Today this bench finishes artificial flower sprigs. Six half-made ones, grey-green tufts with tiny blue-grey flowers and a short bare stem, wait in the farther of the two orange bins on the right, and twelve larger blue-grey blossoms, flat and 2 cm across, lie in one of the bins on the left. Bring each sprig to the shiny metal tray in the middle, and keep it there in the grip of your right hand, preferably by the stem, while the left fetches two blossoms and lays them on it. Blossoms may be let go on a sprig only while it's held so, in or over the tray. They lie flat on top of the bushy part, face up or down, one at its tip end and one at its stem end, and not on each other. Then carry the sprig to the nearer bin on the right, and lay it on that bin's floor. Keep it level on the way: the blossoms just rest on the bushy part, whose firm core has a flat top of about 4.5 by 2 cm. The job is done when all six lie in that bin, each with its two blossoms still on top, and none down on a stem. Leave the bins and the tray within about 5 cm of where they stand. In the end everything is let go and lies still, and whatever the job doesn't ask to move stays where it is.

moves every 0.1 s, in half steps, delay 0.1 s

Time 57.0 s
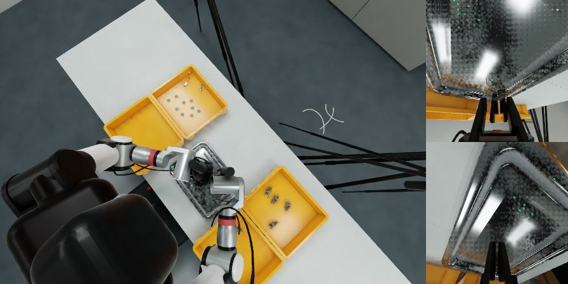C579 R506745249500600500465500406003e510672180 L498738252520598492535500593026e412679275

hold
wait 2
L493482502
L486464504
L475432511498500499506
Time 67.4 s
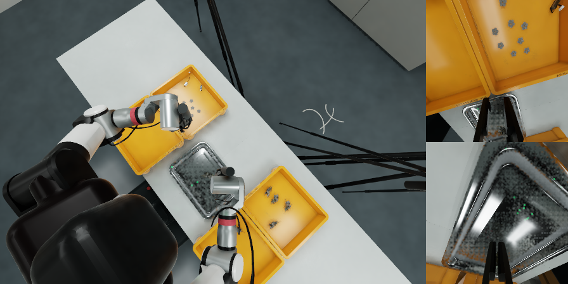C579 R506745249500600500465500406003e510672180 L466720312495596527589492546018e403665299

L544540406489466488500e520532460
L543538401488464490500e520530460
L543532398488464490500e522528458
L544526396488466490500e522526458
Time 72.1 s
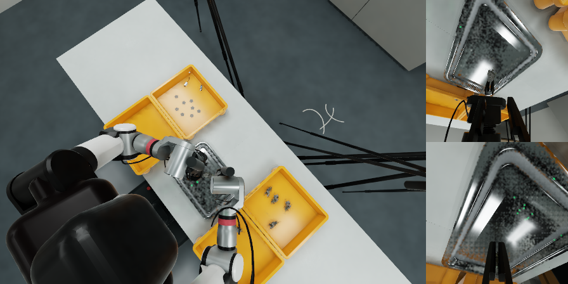C579 R506745249500600500465500406003e510672180 L489714262502600499521500598031e419673286

L504504511500496500500e502498501
L513514544499482502500e497498503
L518526588500462503500e492498506
L514540631499446504500e485498509
L498552662498434506500e480498509
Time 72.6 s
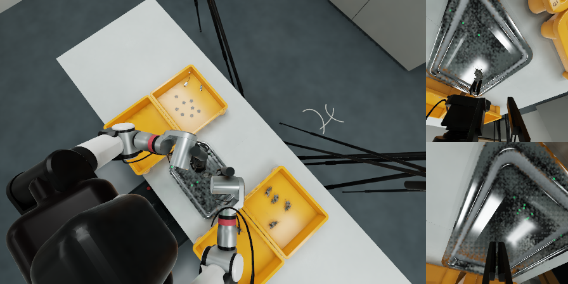C579 R506745249500600500465500406003e510672180 L493718278501600499498501600031e418673287

L472562684498424506500e475498511
L444568690498422506500e471498510
L414572683496422507500e471498510
L392572662495426509500e472498508
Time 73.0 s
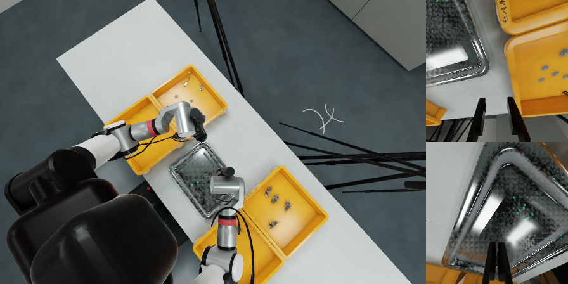C579 R506745249500600500465500406003e510672180 L483732316499600497445502584031e413672289

L379568636495432509500e474498507
L386558603495444506500e476498506
L407544568496458505500e481498505
L441526537497474503500e487498503
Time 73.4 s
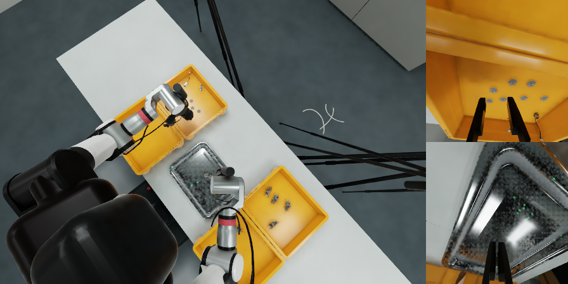C579 R506745249500600500465500406003e510672180 L461744339496600493416500555031e409672290

L476512514499490502500e496500502
L495504503
hold
hold
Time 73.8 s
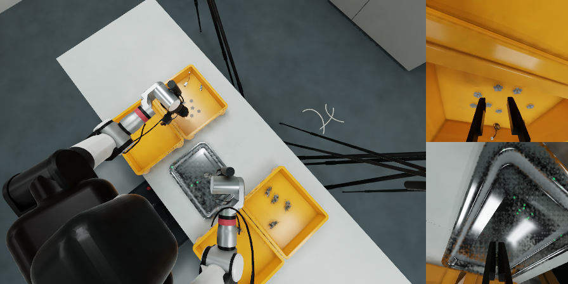C579 R506745249500600500465500406003e510672178 L458745340496600492414500551031e408672290

hold
R502496491e500502490
R510488466502502507498e498508462
R522478430503504513498e493514427
R540468393504506511498e489514397
R551458366505506507498e483508377
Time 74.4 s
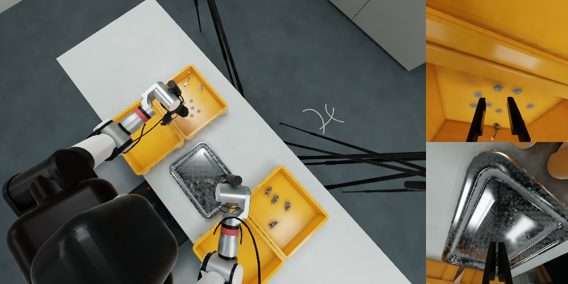C579 R511739237494600503464500407003e509673167 L458745340496600492414500551031e408672290

R558452345502504501498e478496370
R554446340497500495498e475486376
R545444348495496491498e474478390
R531452378495496491498e476476413
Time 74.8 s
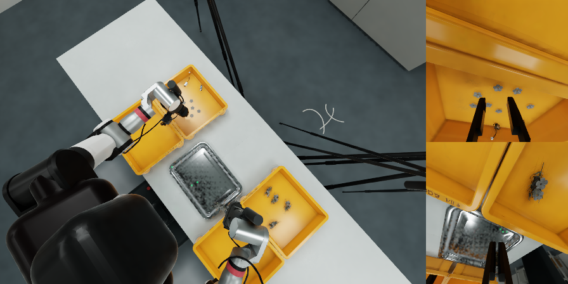C579 R522728206497600502465501406003e505672145 L458745340495600492414500551031e408672290

R517470423496498492498e482482446
R506488468e492492478
R499498492
hold
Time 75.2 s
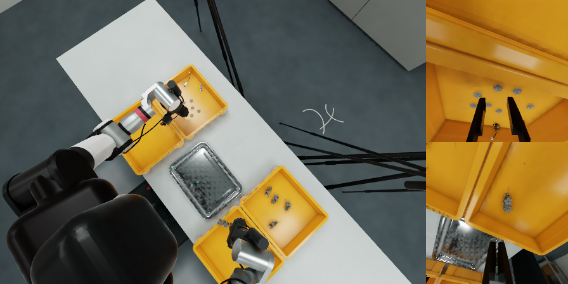C579 R524724196500600500466501406003e502669135 L458745340496600492414500551031e408672290

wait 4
R505514491e497498495
R517548464500498503498e488494480
R529586428e475490464
R534602396e467486455
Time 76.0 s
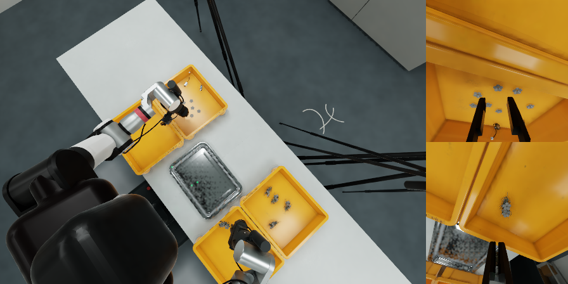C579 R528734190499600502468502405003e500668132 L458745340496600492414500551031e408672290

R529594386e468484458
R517564410496504499498e477488471
R505526460e490494487
R500506490
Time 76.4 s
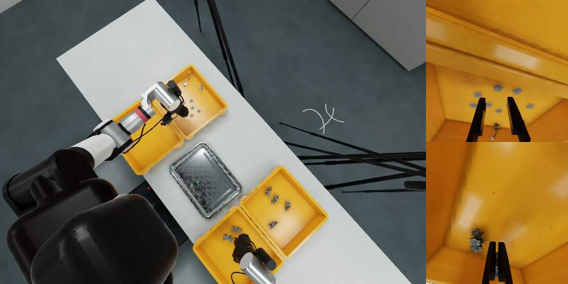C579 R531747173500600500466500406003e496666126 L458745340496600492414500551031e408672290

hold
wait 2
R500512500
R500524500
R497530503
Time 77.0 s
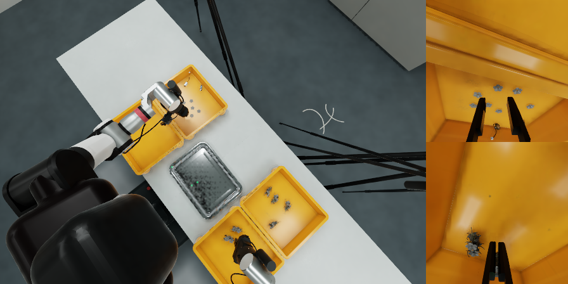C579 R532749172500600500466500406003e496666126 L458745340496600492414500551031e408672290

R496528505
R496520505
R499514504
R499508504500498500514
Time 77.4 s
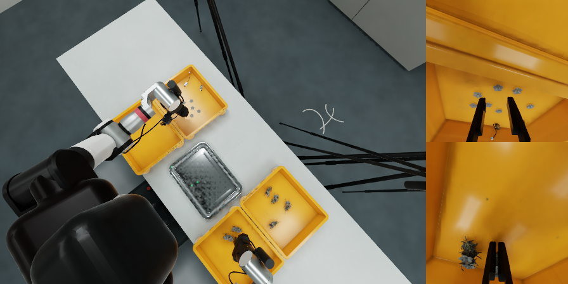C579 R532753172500600500466500406003e495667127 L458745340496600492414500551031e408672290

R499502504500498500514
R496502505502500501510
R498500506
R499500504
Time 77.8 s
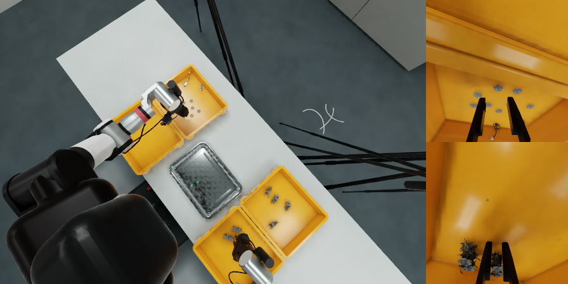C579 R532754172500600500467500406016e496667128 L458745340496600492414500551031e408672290

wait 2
R499482502
R499462502
R510430500498500499521
R517408501498500499521
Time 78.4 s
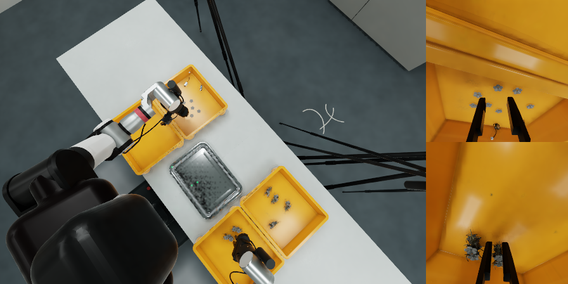C579 R531746174499600500466499406025e498666127 L458745340496600492414500551031e408672290

R542402512500482497511
R558408517500466497500
R579410527503462497500e602444512
R582416529501462498500e608432520
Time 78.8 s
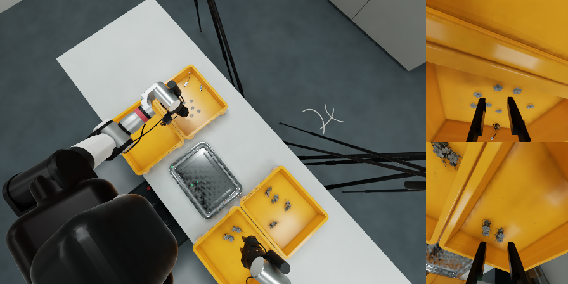C579 R542727177499600501485501401036e508659126 L458745340496600492414500551031e408672290

R553452515497478497500
R517486504498494499500
R498502496
hold
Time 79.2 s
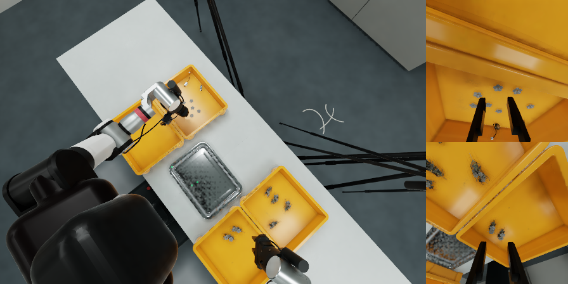C579 R548721179500600500495500400036e518653128 L458745340496600492414500551031e408672290

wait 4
R506504502501498498500e502502504
R525514510503494497500e507506514
R547526521505490494500e514512530
R565534531508486491500e518518544
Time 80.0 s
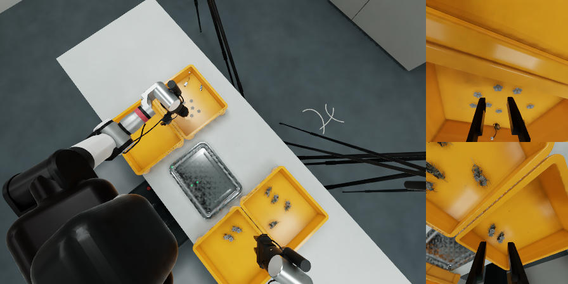C579 R554723181502600502500502400036e520654132 L458745340496600492414500551031e408672290

R574542536507482488500e521518553
R579544537506478487500e524516562
R576544534502474488500e525512567
R570542532499472489500e525508570
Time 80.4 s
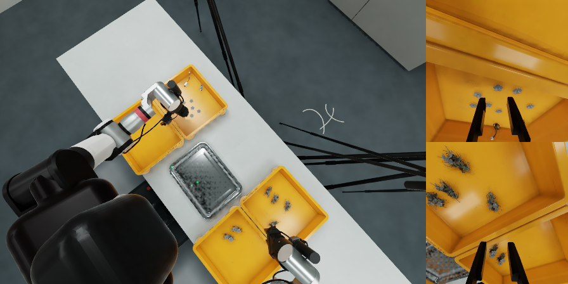C579 R570733186510599506517504402036e524657142 L458745340496600492414500551031e408672290

R558536530499472489500e522504565
R546528525496476492500e518500557
R534520518497480495500e514498546
R520510514498488496500e507500529
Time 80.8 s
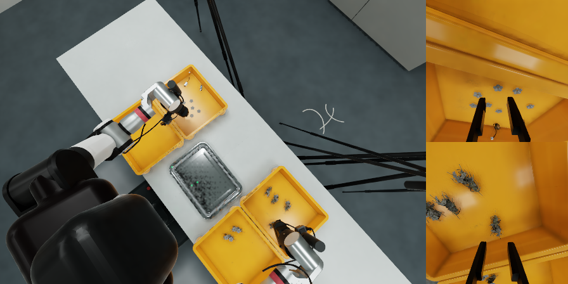C579 R580739190515599507535501406036e528657153 L458745340496600492414500551031e408672290

R506504508e501500511
R499502507
R499500504
hold
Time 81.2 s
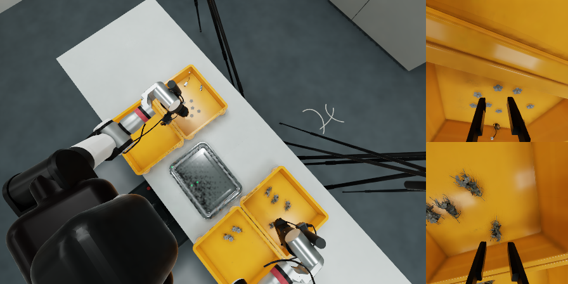C579 R581739191516599506537500407036e529657156 L458745340496600492414500551031e408672290

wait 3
R500512503
R499524502
R498530499
R498528499
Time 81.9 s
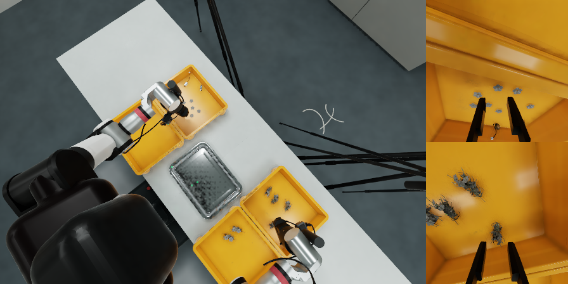C579 R581743191516598507536500407036e528658157 L458745340496600492414500551031e408672290

R500526500
R500528500
R500530500
R498530499
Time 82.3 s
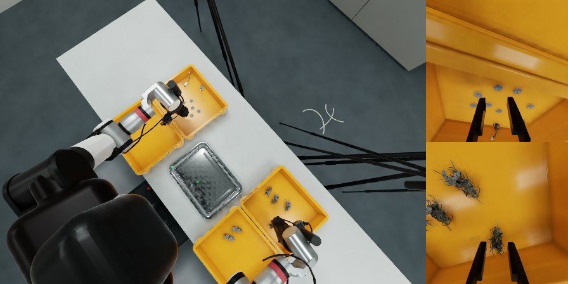C579 R581749191516598507536500407036e528659161 L458745340496600492414500551031e408672290

R498524499
R500516500
R500512500
R500506500500498500473
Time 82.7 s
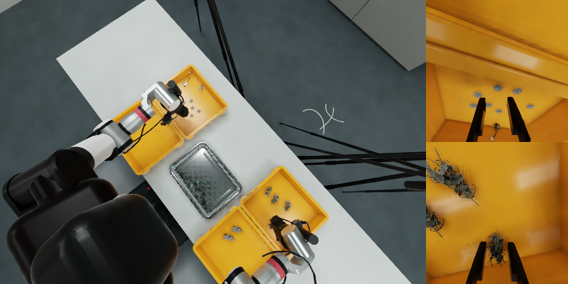C579 R581753191516598507536500407036e528659164 L458745340496600492414500551031e408672290

R498502499500498500473
R500502500500498500486
R498502499500500500488
R498502499500500500488
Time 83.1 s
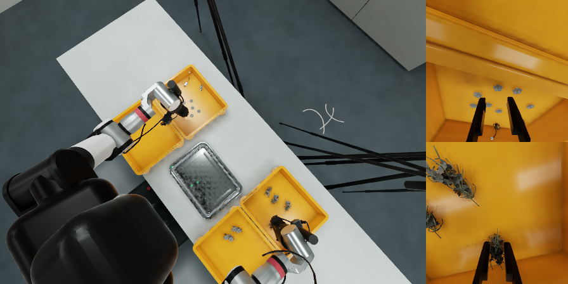C579 R581753191516598507537500407022e528659164 L458745340496600492414500551031e408672290

R498502499500500500488
R498484499
R498466499
R499430502
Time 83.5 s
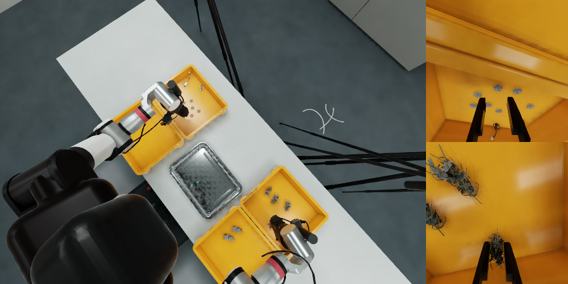C579 R580750192516598507538500407022e528659161 L458745340496600492414500551031e408672290

R491406505
R473400520498516499490
R458406532498532499490
R444414542501536498490
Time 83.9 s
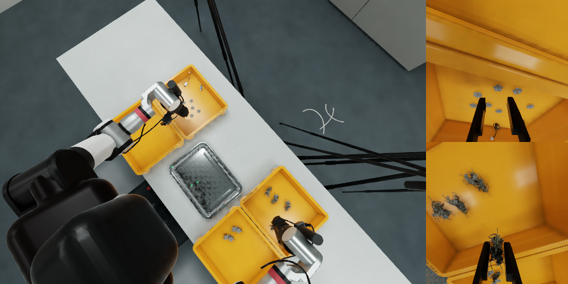C579 R574731196516599504525500403022e527658153 L458745340496600492414500551031e408672290

R442418542501536498490
R436422549501528498490
R437422551501522498490e514484499
R437420551501510498490e526472503
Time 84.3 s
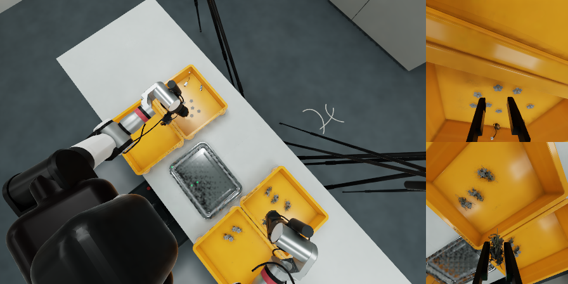C579 R560714206516599500501500400023e527658152 L458745340496600492414500551031e408672290

R438418547
R465452530
R495484509e511484499
hold
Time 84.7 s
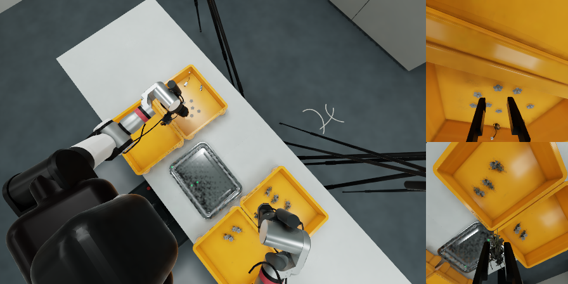C579 R552704212517599500501500400023e530654153 L458745340496600492414500551031e408672290

hold
hold
hold
R496508507500504500490e499504504
R481540526500512503490e489520520
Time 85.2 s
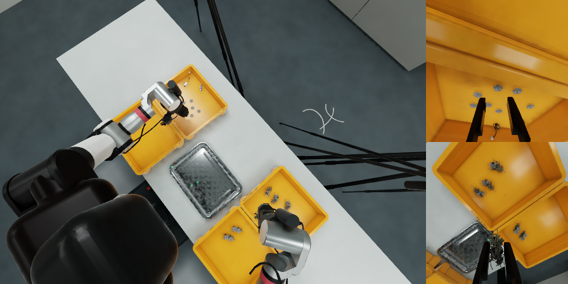C579 R552705212517598500500500400023e530655154 L458745340496600492414500551031e408672290

R455580551499522507490e474542541
R426610571498528512490e460556561
R400626586497528510490e447562573
R375632594495526506490e436560584
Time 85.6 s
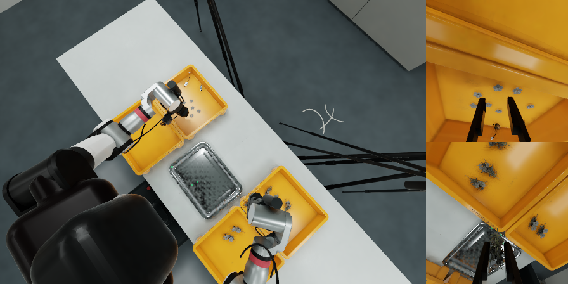C579 R540725225512599496479498402023e522664164 L458745340496600492414500551031e408672290

R357622597496522502490e425554588
R349604595497516497490e420542587
R354582589499510494490e422530581
R371558575504504493490e428520568
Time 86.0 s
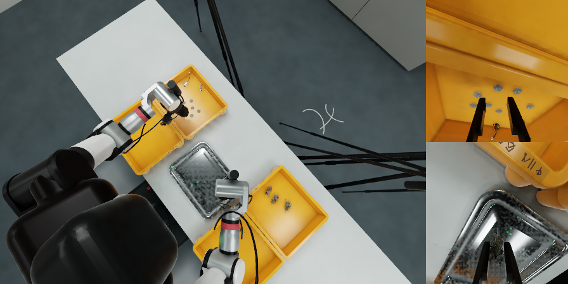C579 R511748245513599492465497406023e508673180 L458745340496600492414500551031e408672290

R400536558504500493490e444512549
R437518536e465504530
R474504515e487502513
R497500503
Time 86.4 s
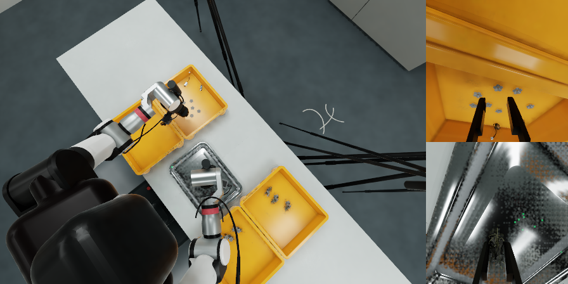C579 R497753253516599493465499406023e500675188 L458745340496600492414500551031e408672290

R499500502
hold
hold
R499500502501500498514
R499500502501500498513
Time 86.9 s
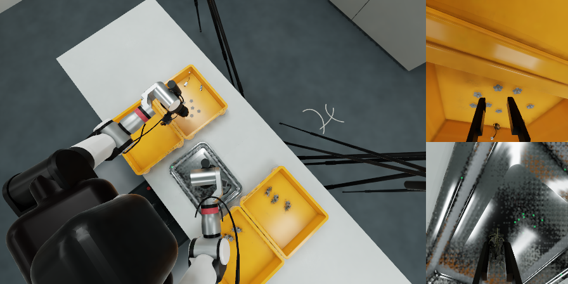C579 R497753253516598493465500406025e499675189 L458745340496600492414500551031e408672290

R497500500502500501509
hold
hold
hold
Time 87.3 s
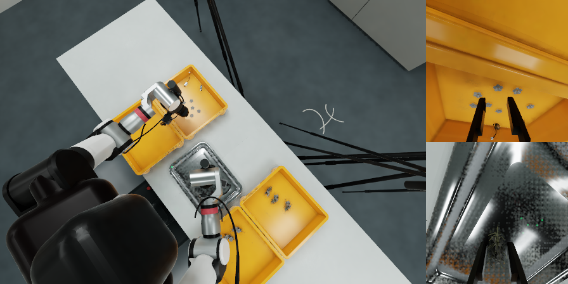C579 R496753253516599494465500406034e500675188 L458745340496600492414500551031e408672290

R512502495502500504500
R523506491504500511500
R523506491504502508500
R523504491504502508500e533490486
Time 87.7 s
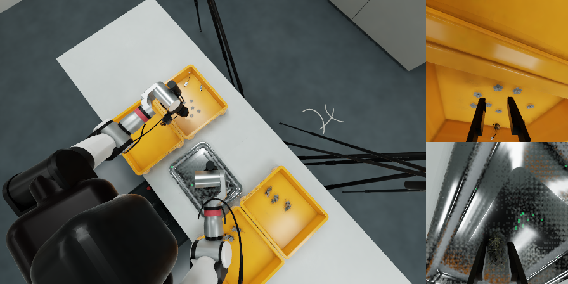C579 R500753252511599496465500406034e502674186 L458745340496600492414500551031e408672290

R523502491504500511500e538488485
R528500492502500507500
R519498495504502508500
R519498495504502508500
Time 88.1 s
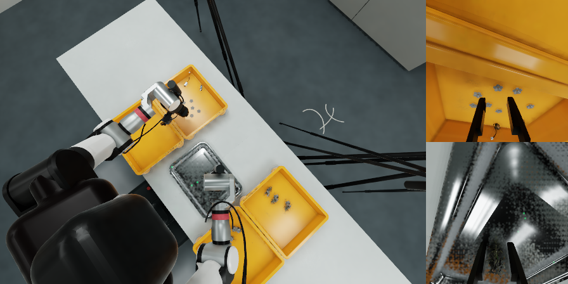C579 R503753251504600499465500406034e507673183 L458745340496600492414500551031e408672290

R523500491504500508500
R514500493501500506500
R508502496499502502477
R500500500500500500477
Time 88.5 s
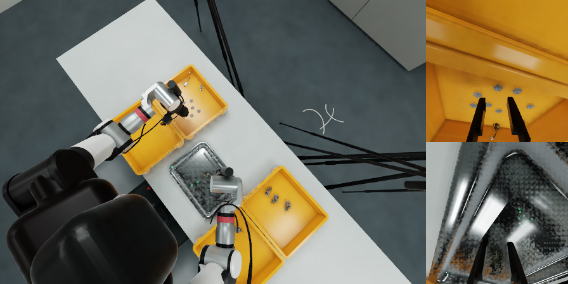C579 R506754249500600499465499406024e509672182 L458745340496600492414500551031e408672290

R500498503502500501487e508496499
Re508494499
hold
hold
